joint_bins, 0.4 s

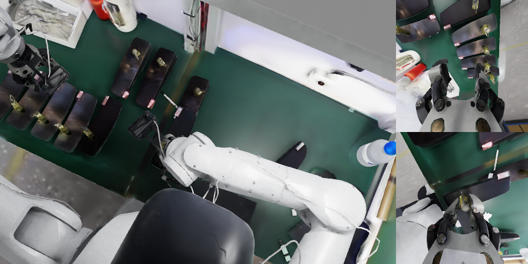R joints -2 -82 -1 -106 -7 30 70, 272 134 166, 7 37 -93, 93 -36 -7, 16. L joints 102 49 -64 -93 83 -35 53, 305 489 231, -7 -23 -97, -96 30 0, 57. Camera 187 2 1227, 15 7 -99, 41 -91 0

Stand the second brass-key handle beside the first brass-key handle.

130 88 124 158 131 135 126 0 128 128 128 128 128 128 128 124
